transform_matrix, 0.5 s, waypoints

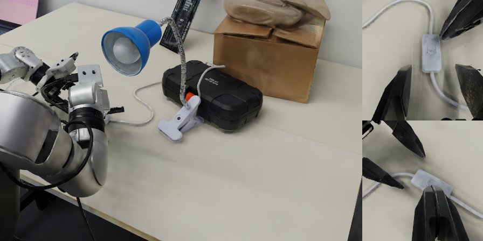R 356 55 44, 56 54 -63, 69 -72 0, 0. L 364 104 33, 16 -80 -57, -98 -20 1, 50. Camera -216 -490 587, 70 38 -60, 48 -88 0
right matrix: 0.457 0.694 0.557 0.356 0.438 -0.720 0.538 0.055 0.775 -0.002 -0.632 0.044; gripper: 0.000
left matrix: 0.124 -0.979 0.163 0.364 -0.561 -0.205 -0.802 0.104 0.818 0.008 -0.575 0.033; gripper: 0.050

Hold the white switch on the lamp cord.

right matrix: 0.457 0.692 0.559 0.363 0.433 -0.722 0.539 0.059 0.777 -0.005 -0.629 0.037
left matrix: 0.124 -0.977 0.173 0.365 -0.563 -0.213 -0.798 0.093 0.817 0.002 -0.577 0.018
